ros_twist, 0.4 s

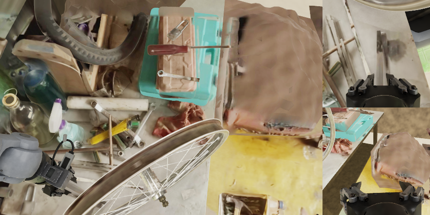R 297 -343 133, 77 19 -61, 26 -97 3, 90. L 320 268 15, -4 -13 -99, -95 31 0, 29. Camera 211 -10 911, 40 5 -91, 12 -99 0

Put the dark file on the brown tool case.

right_twist: {linear: {x: 0.000, y: 0.000, z: 0.000}, angular: {x: 0.00, y: 0.00, z: 0.00}}
right_gripper: {position: 0.090}
left_twist: {linear: {x: 0.000, y: 0.000, z: -0.007}, angular: {x: 0.00, y: 0.00, z: 0.00}}
left_gripper: {position: 0.028}
